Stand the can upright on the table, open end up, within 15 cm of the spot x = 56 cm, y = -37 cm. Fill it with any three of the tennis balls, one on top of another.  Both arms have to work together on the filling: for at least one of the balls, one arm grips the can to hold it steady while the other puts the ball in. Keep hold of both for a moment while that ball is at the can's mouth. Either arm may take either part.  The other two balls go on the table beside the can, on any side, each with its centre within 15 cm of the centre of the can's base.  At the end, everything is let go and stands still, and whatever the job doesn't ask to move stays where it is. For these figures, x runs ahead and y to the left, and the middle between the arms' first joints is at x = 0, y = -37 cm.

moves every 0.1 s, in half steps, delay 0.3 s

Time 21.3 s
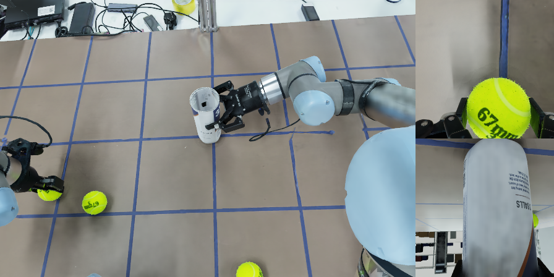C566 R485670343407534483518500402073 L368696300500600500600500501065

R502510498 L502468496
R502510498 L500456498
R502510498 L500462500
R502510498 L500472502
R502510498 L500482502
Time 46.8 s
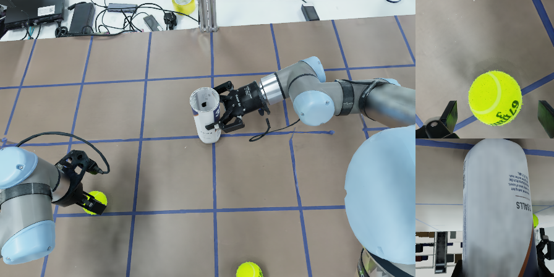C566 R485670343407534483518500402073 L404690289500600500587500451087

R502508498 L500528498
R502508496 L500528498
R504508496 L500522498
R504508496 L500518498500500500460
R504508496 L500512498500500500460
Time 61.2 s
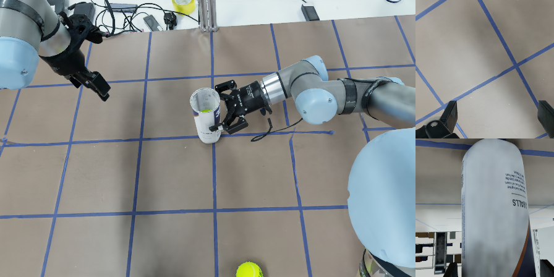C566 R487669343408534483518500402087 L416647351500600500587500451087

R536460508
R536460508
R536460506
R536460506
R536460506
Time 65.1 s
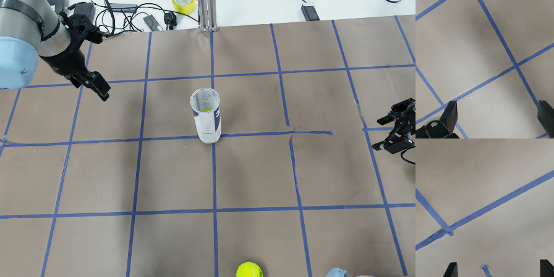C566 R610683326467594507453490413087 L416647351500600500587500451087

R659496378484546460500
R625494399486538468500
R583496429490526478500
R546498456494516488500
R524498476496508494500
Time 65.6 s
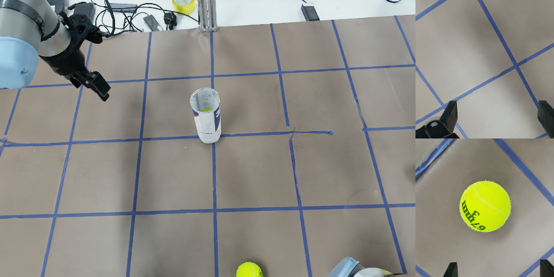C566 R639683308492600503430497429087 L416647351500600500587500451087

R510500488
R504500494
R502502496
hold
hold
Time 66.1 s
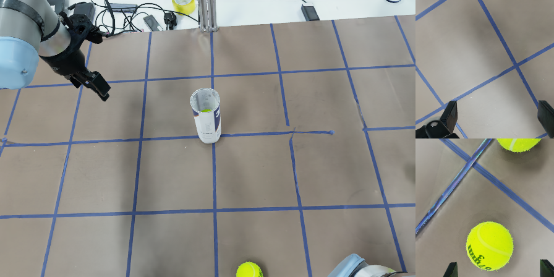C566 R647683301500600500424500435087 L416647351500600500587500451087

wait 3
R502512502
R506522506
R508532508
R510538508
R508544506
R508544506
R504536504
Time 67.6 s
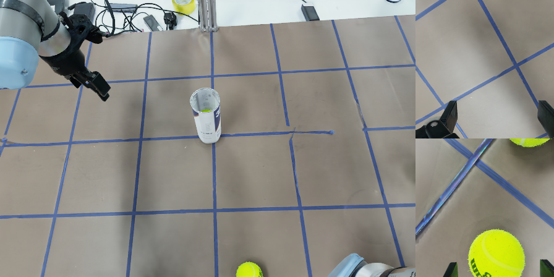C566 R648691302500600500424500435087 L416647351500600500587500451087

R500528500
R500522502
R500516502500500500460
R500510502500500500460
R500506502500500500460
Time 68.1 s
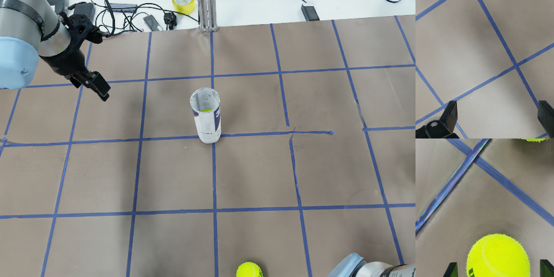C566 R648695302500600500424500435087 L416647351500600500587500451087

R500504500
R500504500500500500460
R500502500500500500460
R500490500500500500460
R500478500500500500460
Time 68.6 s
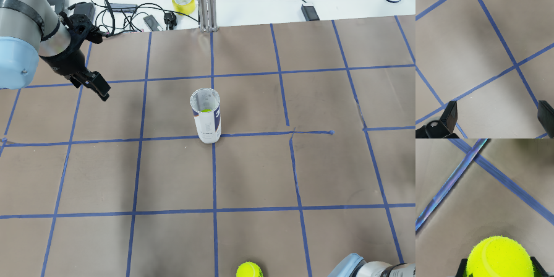C566 R649697302500600500424500435066 L416647351500600500587500451087

R500466500
R500454500
R502460502
R502470502
R502482502
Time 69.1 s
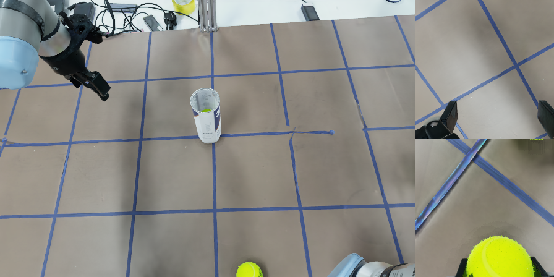C566 R648696302499600499424499435066 L416647351500600500587500451087

R502488502
R502492502
R500494500
R500496500
hold
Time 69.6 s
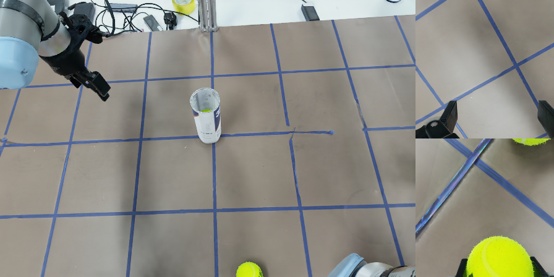C566 R648692302499600500424499435066 L416647351500600500587500451087

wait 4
R496500508
R484492534
R461480572
R429462617
R388444661
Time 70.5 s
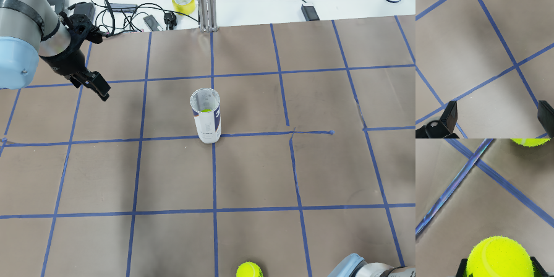C566 R648691302500600500424500435066 L416647351500600500587500451087

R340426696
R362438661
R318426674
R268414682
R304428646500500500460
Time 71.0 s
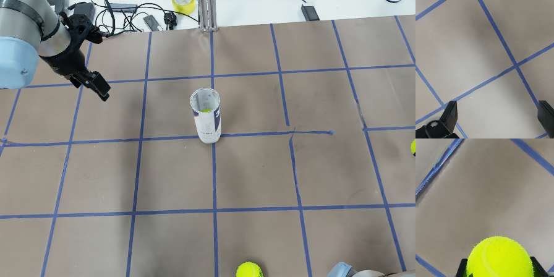C566 R636685321500600500424500435066 L416647351500600500587500451087

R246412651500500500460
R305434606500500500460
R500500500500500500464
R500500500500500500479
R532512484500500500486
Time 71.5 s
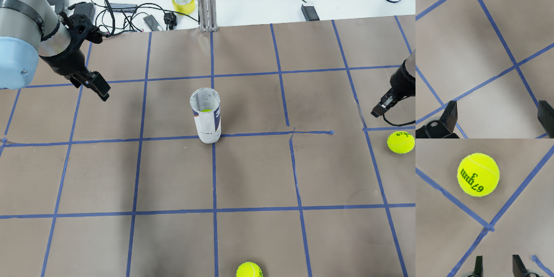C566 R607673346500600500424500435028 L416647351500600500587500451087

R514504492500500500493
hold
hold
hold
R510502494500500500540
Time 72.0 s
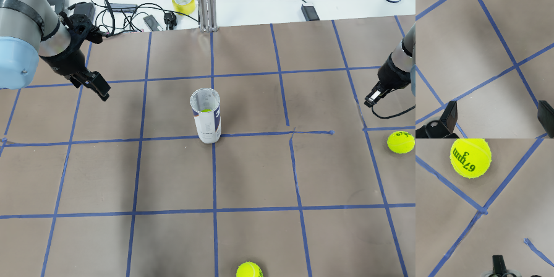C566 R603672348500600500424500435000 L416647351500600500587500451087

R518506486500500500540
R528510480500500500540
R534512476500500500540
R538514474500500500540
R538514472500500500540
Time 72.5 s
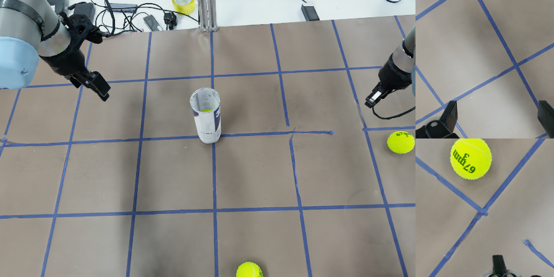C566 R604672347500600500424500435007 L416647351500600500587500451087

R538514472500500500540
R538514472500500500540
R530512478500500500535
R532512478500500500520
R532512478500500500509
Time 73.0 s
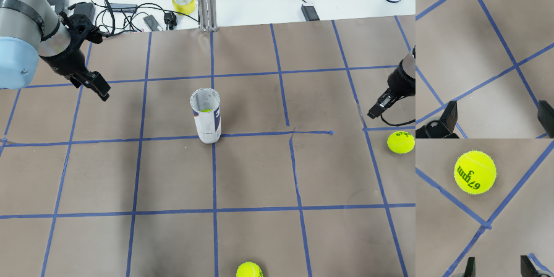C566 R609674343500600500424500435059 L416647351500600500587500451087

R534514476500500500507
R536514474
R538514472
R538514472
R538514472
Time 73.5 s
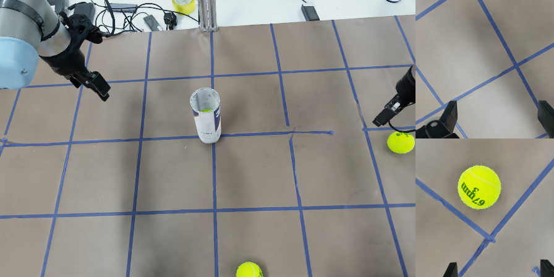C566 R614676340500600500424500435087 L416647351500600500587500451087

R538514472
R530512478
R530512480
R528510482
R526510482
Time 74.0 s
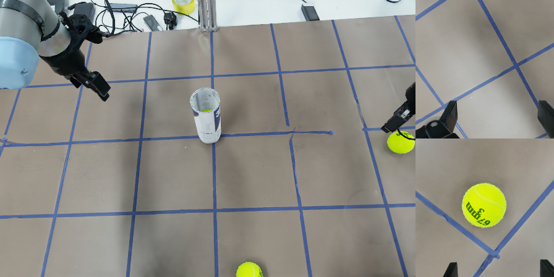C566 R620678336500600500424500435087 L416647351500600500587500451087

R526510482
R524510482
R522508484
R520508484
R518506486
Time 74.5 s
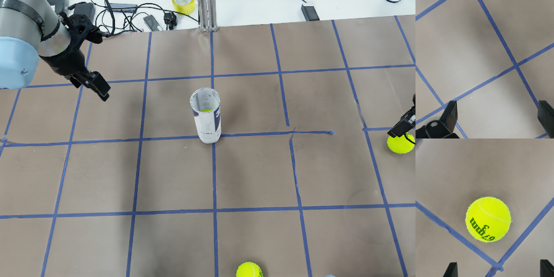C566 R624680333500600500424500435087 L416647351500600500587500451087

R518506488
R516506490
R514506490
R512506492
R512504492
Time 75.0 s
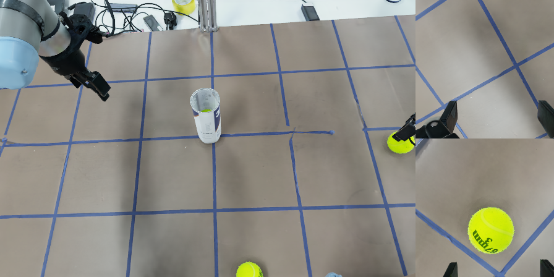C566 R627681331500600500424500435087 L416647351500600500587500451087

R510504492
R510504494
R508502494
R508502494
R508502496
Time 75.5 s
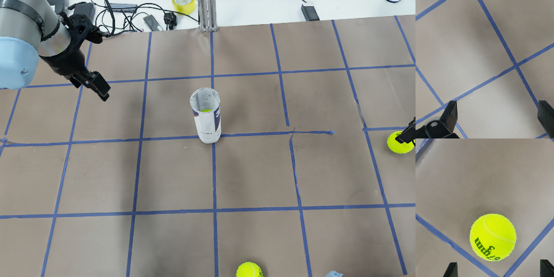C566 R628682329500600500424500435087 L416647351500600500587500451087

R508502496
R508502496
R508504496
R506504496
R506504494
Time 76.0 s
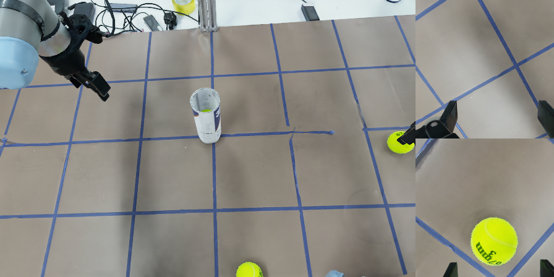C566 R630682329500600500424500435087 L416647351500600500587500451087

R506504494
R506504494
R506502496
R504502498
hold
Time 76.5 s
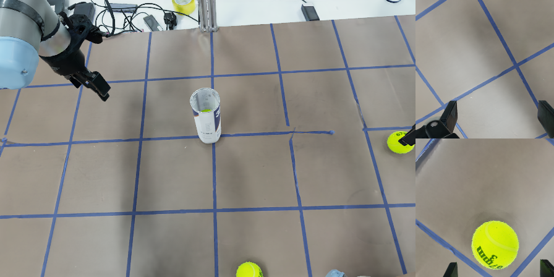C566 R631682328500600500424500435087 L416647351500600500587500451087

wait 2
R502512498
R502522498
R502534498
R502542498
R500546498
R500546498
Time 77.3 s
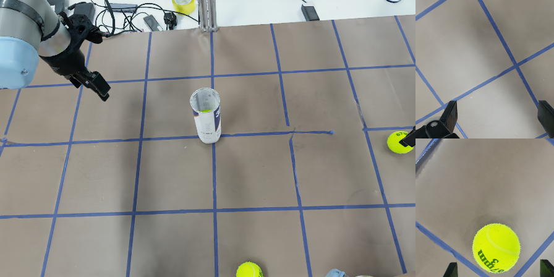C566 R631684327500600500424500435087 L416647351500600500587500451087

R500536498
R500536498
R500534498
R500532498
R500532500
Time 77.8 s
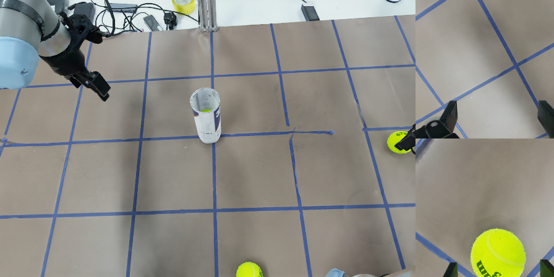C566 R632690327500600500424500435087 L416647351500600500587500451087

R500530500
R500528500
R498524500
R498518500500500500460
R498512500500500500460
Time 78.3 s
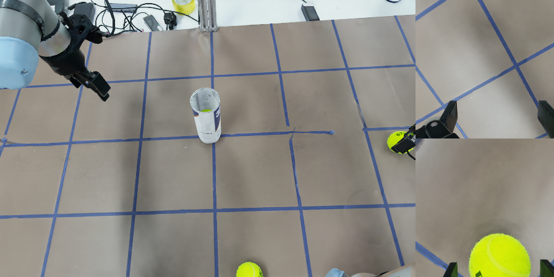C566 R632694327500600500424500435087 L416647351500600500587500451087

R498508500500500500460
R498506500
R498506500500500500460
R498504500500500500460
R498492500500500500460
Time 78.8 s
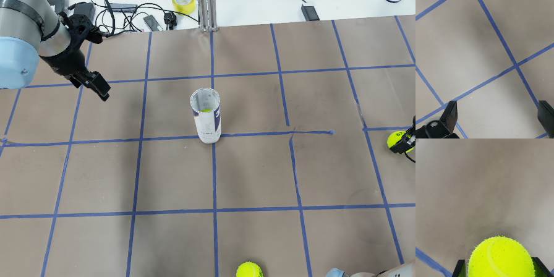C566 R632696327500600500424500435069 L416647351500600500587500451087

R500480500500500500460
R500468500
R500456500
R502460502
R500470502
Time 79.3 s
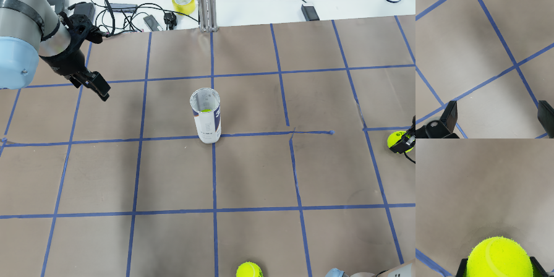C566 R631696327500600500424500435066 L416647351500600500587500451087

R500480502
R500488502
R502492502
R502494502
R502494500
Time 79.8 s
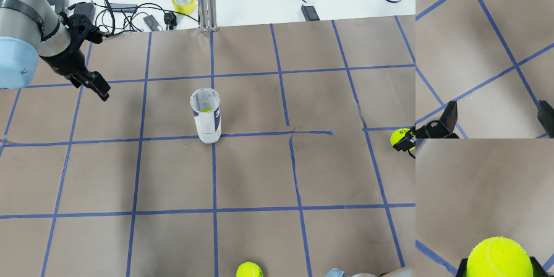C566 R631692327500600500424500435066 L416647351500600500587500451087

R500496500
hold
hold
hold
hold
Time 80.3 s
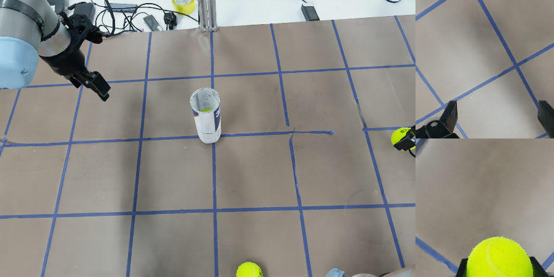C566 R631691327500600500424500435066 L416647351500600500587500451087

hold
R492498508
R468486534
R429466573
R377440615
R314414650
R339426624
R287408636
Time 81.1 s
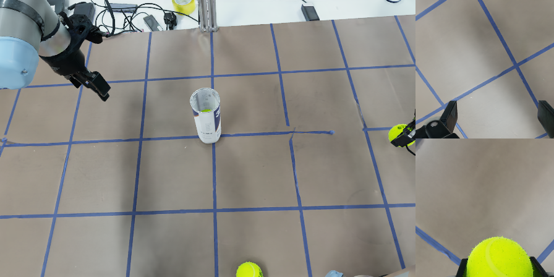C566 R628689331500600500424500435066 L416647351500600500587500451087

R335430596
R271406606
R319428576
R249400579
R301422556
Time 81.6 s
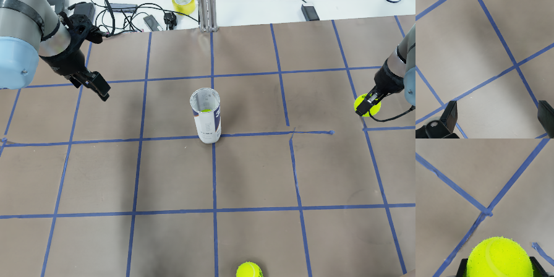C566 R602677351500600500424500435066 L416647351500600500587500451087

R229392549
R288416532
R222390515
R286416504
R228392481
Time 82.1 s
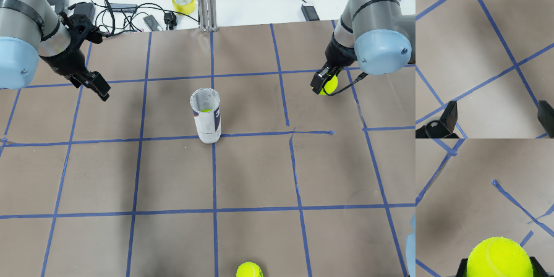C566 R568663362500600500424500435066 L416647351500600500587500451087

R292418478
R246398453
R308424458
R279410436
R273404420
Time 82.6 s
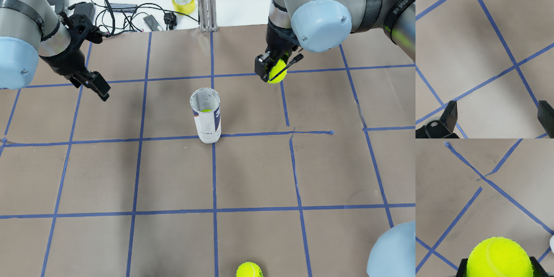C566 R532648362500600500424500435066 L416647351500600500587500451087

R321424430
R335428426
R375446439
R414464457
R446480473
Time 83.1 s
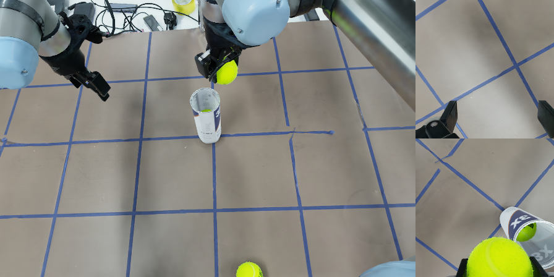C566 R499635353500600500424500435066 L416647351500600500587500451087

R472490486
R486496494
R496500498
hold
R504504502
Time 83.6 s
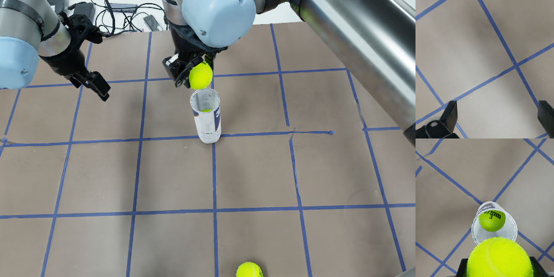C566 R487629346500600500424500435066 L416647351500600500587500451087

R506504502
R506502502
R504502502
R504500502
hold
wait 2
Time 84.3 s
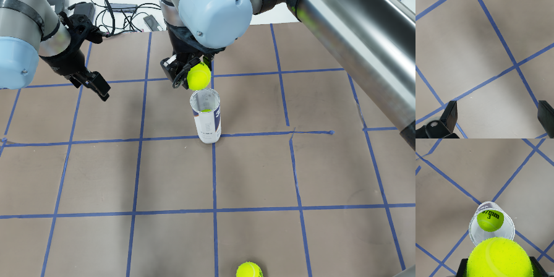C566 R486629346500600500424500435066 L416647351500600500587500451087

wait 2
R502508496
R506518492
R508528490
R510534490
R510538490
R510540490
R508542492
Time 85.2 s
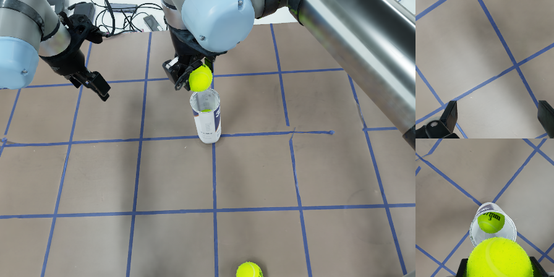C566 R487631346500600500424500435066 L416647351500600500587500451087

R506544494
R504544494
R504544496
R502534496
R502532498
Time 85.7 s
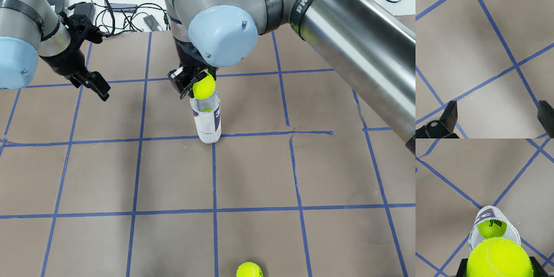C566 R488637344500600500424500435066 L416647351500600500587500451087

R502530500
R500528500
R500528500
R500528500
R500524500
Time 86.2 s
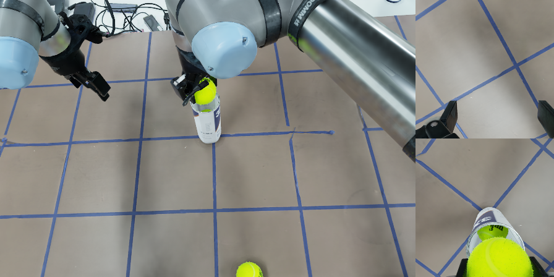C566 R489642344500600500424500435066 L416647351500600500587500451087

R500520500
R500518500
R500514500498500500522
R500512500498500500522
R500510500498500500522
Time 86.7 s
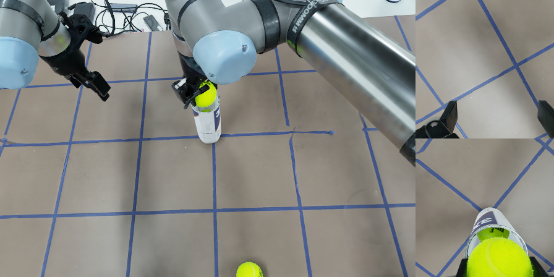C566 R489645344500600501424500435066 L416647351500600500587500451087

R500508500500500500522
R500496500500500500517
R500482500
R500470500
R500458500
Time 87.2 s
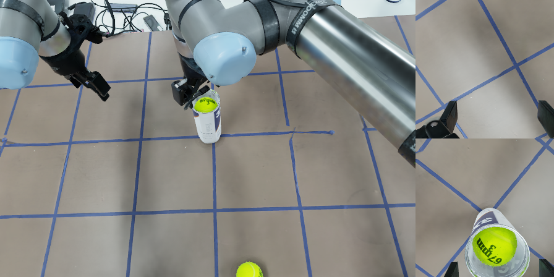C566 R489646344500600500424500435086 L416647351500600500587500451087

R500462500
R500470500
R500482500
R500488500
R500492500
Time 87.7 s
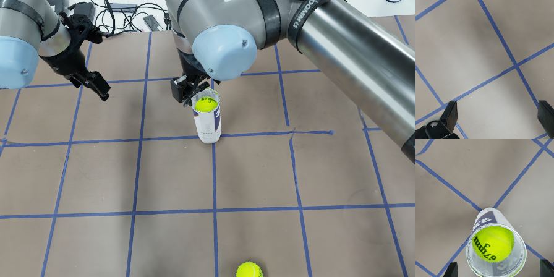C566 R489643344500600500424500435087 L416647351500600500587500451087

hold
hold
hold
hold
hold
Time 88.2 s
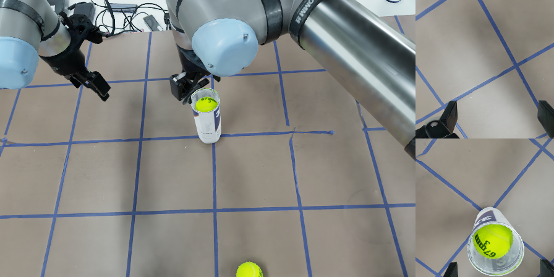C566 R489640344500600500424500435087 L416647351500600500587500451087

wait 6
R500502494
R500506476
R501512450
R501516414
R503526378
R510536342
R518548310
R528562282
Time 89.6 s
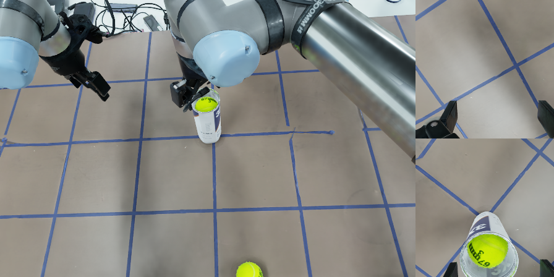C566 R489642339500600500424500435087 L416647351500600500587500451087

R541574260
R534560310
R544570300
R556582289
R568596267
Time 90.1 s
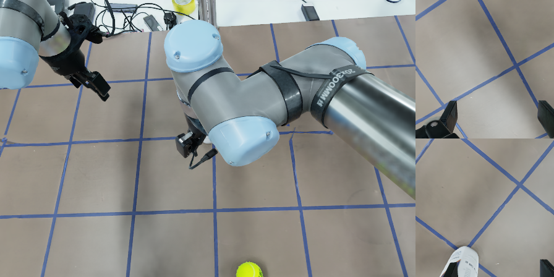C566 R492650310500600500424500435087 L416647351500600500587500451087

R558578315
R566586309
R572592311
R580600305
R584602309
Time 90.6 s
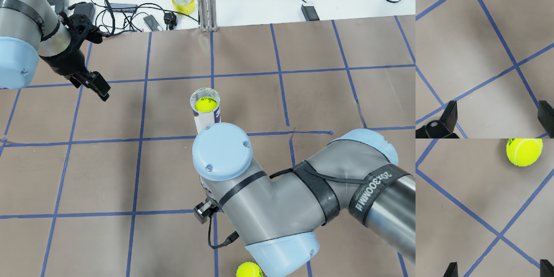C566 R500662279500600500424500435087 L416647351500600500587500451087

R580596327
R570584355
R553562393
R535540432
R520524460
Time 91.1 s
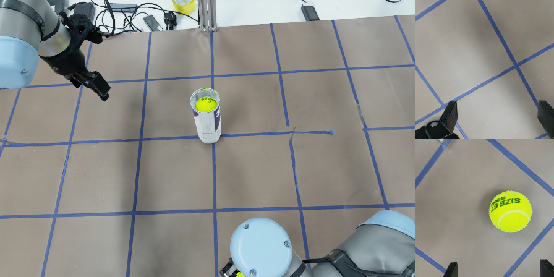C566 R511676251500600500424500435087 L416647351500600500587500451087

R510512480
R504506492
R502502496
hold
hold
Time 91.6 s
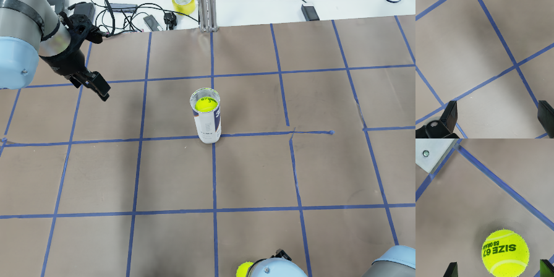C566 R517683240500600500424500435087 L416647351500600500587500451087

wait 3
R492506502
R486514502
R480522502
R478528502
R478532502
R480536500
R484538500
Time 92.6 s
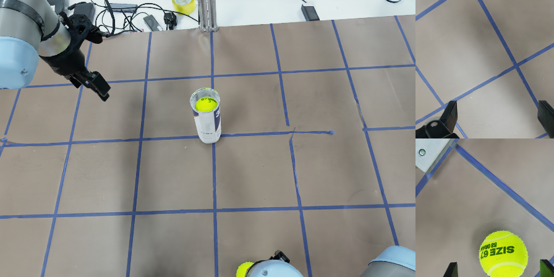C566 R516684240500600500424500435087 L416647351500600500587500451087

R488540500
R492542500
R496540500
R498534500
R500530498
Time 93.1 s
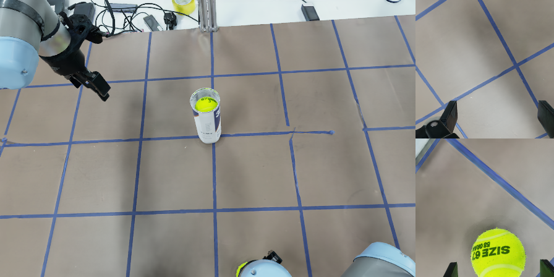C566 R513689240500600501424500435087 L416647351500600500587500451087

R500528498
R500528498
R500522500
R500516500498500500460
R500512500498500500460
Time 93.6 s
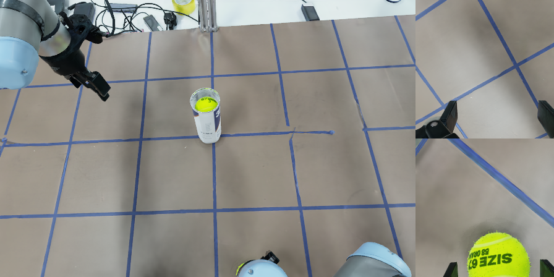C566 R512694240500600501424500435087 L416647351500600500587500451087

R500508500500500500460
R500506500
R500504500500500500460
R500504500500500500460
R502492498498500498460
